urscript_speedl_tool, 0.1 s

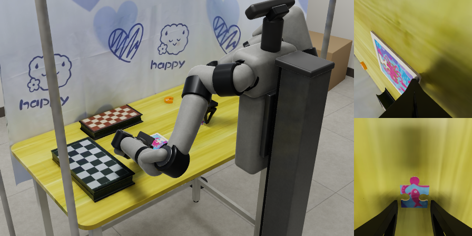R 118 956 1696, 0 100 -1, -62 1 78, 38. L -108 956 1452, 29 66 70, -47 73 -50, 0. Camera 969, 0 49 87, 100 0 0

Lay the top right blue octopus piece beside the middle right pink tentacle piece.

speedl(in_tool([0.072, -0.009, -0.080, 0.04, -0.02, -0.39]), a=5) # right
rq_move(145) # right
speedl(in_tool([0.000, 0.000, 0.000, 0.01, 0.02, 0.01]), a=5) # left
rq_move(255) # left
